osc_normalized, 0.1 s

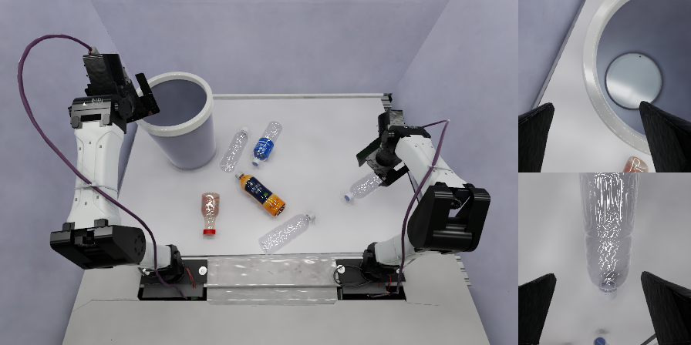R 298 -347 111, 20 -29 -94, -84 -54 -2, 86. L 377 387 331, 74 34 -59, 42 -91 0, 86. Camera -113 42 851, 49 0 -87, -1 -100 0

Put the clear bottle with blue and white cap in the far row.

[-0.015, 0.002, -0.088, 0.003, 0.018, 0.000, -1.00, 0.000, 0.000, 0.000, 0.000, 0.000, 0.000, -1.00]
